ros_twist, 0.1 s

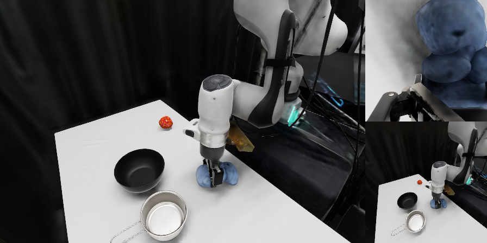R 438 68 30, 1 1 -100, 37 93 1, 72. Camera 723 355 533, -44 -70 -56, -83 55 -3

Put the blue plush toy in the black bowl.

twist: {linear: {x: 0.000, y: 0.000, z: 0.000}, angular: {x: 0.00, y: 0.00, z: 0.00}}
gripper: {position: 0.032}
